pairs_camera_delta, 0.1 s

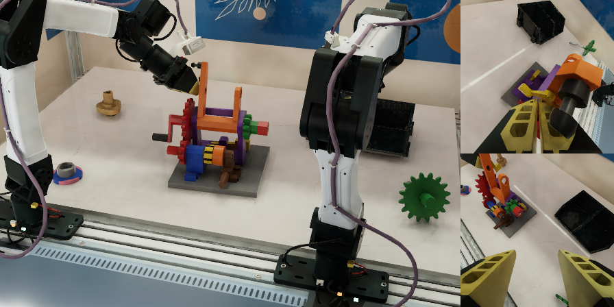R 208 -112 1188, -35 33 87, 85 -28 45, 61. L -78 -142 1342, 74 55 40, 40 11 -91, 0. Camera 756, 0 -85 -52

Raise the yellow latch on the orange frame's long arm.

R: position x=+0 y=+0 z=+0 rotation rx=+0.0 ry=+0.1 rz=-0.1 grip=+1 | L: position x=+2 y=+0 z=+5 rotation rx=+0.7 ry=+0.1 rz=-0.4
